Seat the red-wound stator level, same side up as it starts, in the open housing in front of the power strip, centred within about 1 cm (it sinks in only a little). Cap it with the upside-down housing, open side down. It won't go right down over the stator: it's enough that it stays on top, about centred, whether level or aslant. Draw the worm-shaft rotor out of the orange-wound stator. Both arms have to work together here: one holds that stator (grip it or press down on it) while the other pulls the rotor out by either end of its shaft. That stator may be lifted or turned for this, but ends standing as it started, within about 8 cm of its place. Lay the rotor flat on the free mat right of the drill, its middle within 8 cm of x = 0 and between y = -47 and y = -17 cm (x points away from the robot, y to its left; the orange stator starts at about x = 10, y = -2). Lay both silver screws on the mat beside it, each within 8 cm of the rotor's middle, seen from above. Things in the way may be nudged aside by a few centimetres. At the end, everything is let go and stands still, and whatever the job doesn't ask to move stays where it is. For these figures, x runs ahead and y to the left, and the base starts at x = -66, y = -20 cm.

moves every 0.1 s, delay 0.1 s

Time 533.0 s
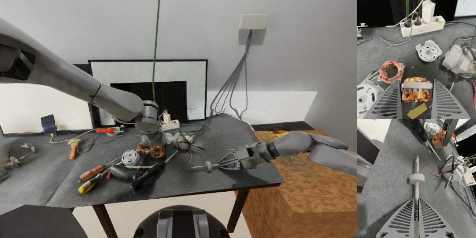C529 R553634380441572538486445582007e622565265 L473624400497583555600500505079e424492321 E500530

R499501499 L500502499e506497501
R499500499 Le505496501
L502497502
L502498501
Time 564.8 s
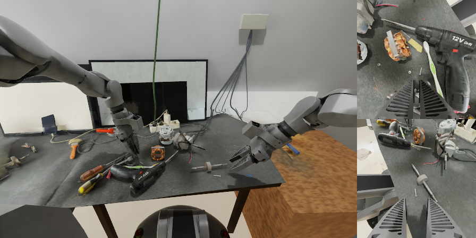C529 R558618363449584517533500594053e632533272 L448629391521598494468501405012e431498325 E500530

L497503496499503501500
L498502497
L498502498
L499501498
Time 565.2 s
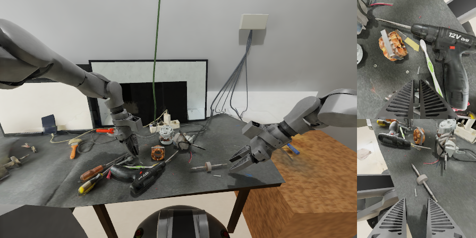C529 R558618363449584517533500594053e632533272 L447630390520598493465501406012e431499326 E500530

L499501498
L499501498
L499501498
L499501498
L499501498
L499501498
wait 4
L502501499
L505502498
L505502498
L505502499
L506501500
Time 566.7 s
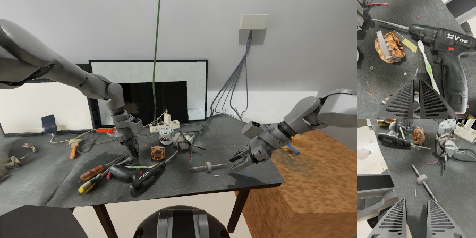C529 R558618363449584517533500594053e632533272 L448631388520598492464500407012e431499326 E500530

L506501500
L506501500
L506501500
L505500500
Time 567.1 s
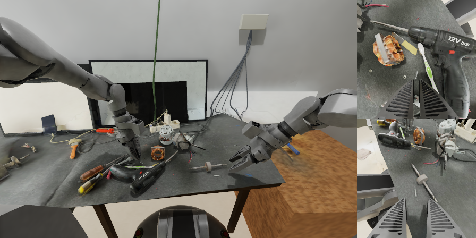C529 R558618363449584517533500594053e632533272 L450632388520598492464500407012e432499326 E500530

L505501500
L506502500e496500499
L505501501e496500499
L502504499
